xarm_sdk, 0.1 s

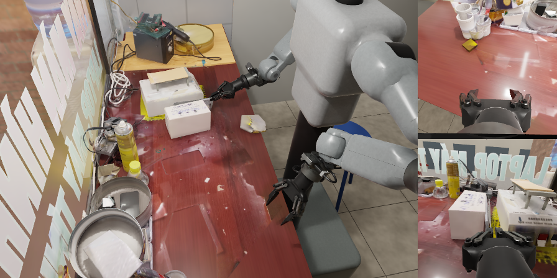R 317 -363 74, 93 9 -36, 14 -98 11, 9. L 227 289 108, 55 15 -82, 26 -96 -1, 81. Camera 538 817 1006, -13 -70 -70, -98 19 0
right.set_servo_cartesian([316.7, -363.3, 74.3, 163.3, -67.7, 23.5])
right.set_gripper_position(89)
left.set_servo_cartesian([227.0, 289.3, 107.5, -179.6, -34.9, 15.0])
left.set_gripper_position(773)

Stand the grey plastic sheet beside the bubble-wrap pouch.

right.set_servo_cartesian([303.9, -364.3, 78.7, 163.6, -67.7, 23.3])
right.set_gripper_position(85)
left.set_servo_cartesian([227.1, 289.4, 107.7, -179.6, -34.9, 15.0])
left.set_gripper_position(760)
